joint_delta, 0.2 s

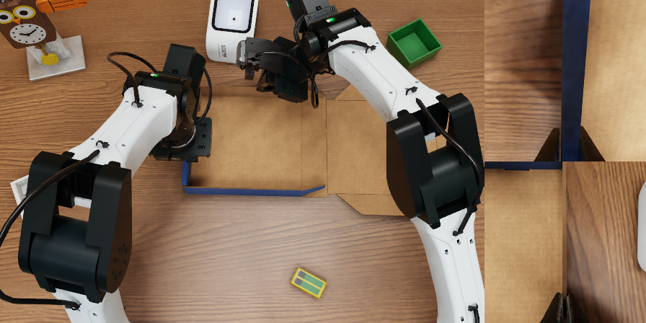R joints 22 142 117 -47 -31 -61, 472 30 44, 5 57 -82, 100 -5 2, 3. L joints -14 113 75 -49 -1 -11, 353 167 34, 4 1 -100, -2 -100 -1, 9. Camera 35 39 905, 32 3 -95, -1 -100 -4

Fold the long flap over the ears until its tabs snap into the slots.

R517490472516495529497 L501495477503505511491
